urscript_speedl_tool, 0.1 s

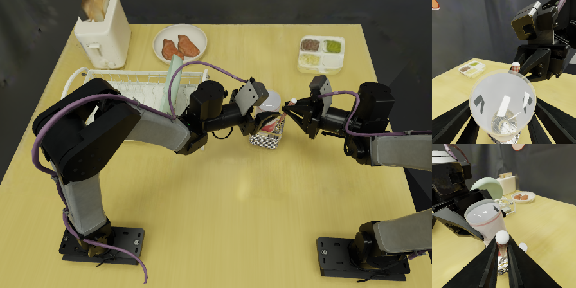R 170 541 393, -83 22 51, 55 13 83, 12. L 121 539 397, 92 16 35, 35 3 -94, 56. Camera 710, -3 88 47, 100 3 0

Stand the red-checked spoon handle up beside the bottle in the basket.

speedl(in_tool([0.000, 0.000, 0.000, 0.00, 0.00, 0.00]), a=5) # right
rq_move(255) # right
speedl(in_tool([0.167, -0.014, -0.012, 0.04, 0.47, 0.15]), a=5) # left
rq_move(127) # left
